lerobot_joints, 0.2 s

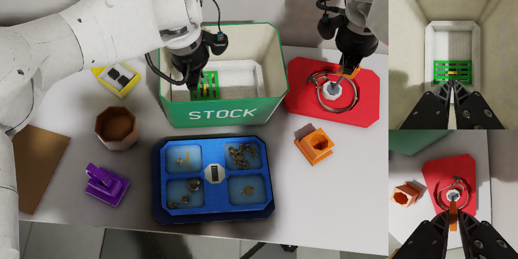R joints 10 -73 -55 -39 49 25 69, 555 -297 117, -5 -15 -99, 96 -30 0, 13. L joints 0 -70 19 -64 -43 42 -53, 517 44 90, 3 -21 -98, -99 -15 0, 0. Camera 88 12 787, 39 4 -92, 9 -100 0
{"right_j1.pos": 10.2, "right_j2.pos": -72.5, "right_j3.pos": -55.2, "right_j4.pos": -38.8, "right_j5.pos": 49.2, "right_j6.pos": 24.9, "right_j7.pos": 69.1, "right_grip.pos": 16, "left_j1.pos": -0.2, "left_j2.pos": -70.5, "left_j3.pos": 19.3, "left_j4.pos": -63.6, "left_j5.pos": -42.8, "left_j6.pos": 41.9, "left_j7.pos": -52.5, "left_grip.pos": 0}

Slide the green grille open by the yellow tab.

{"right_j1.pos": 10.2, "right_j2.pos": -72.5, "right_j3.pos": -55.2, "right_j4.pos": -38.8, "right_j5.pos": 49.2, "right_j6.pos": 24.9, "right_j7.pos": 69.1, "right_grip.pos": 0, "left_j1.pos": 0.8, "left_j2.pos": -70.9, "left_j3.pos": 19.5, "left_j4.pos": -62.8, "left_j5.pos": -42.7, "left_j6.pos": 41.3, "left_j7.pos": -51.9, "left_grip.pos": 0}
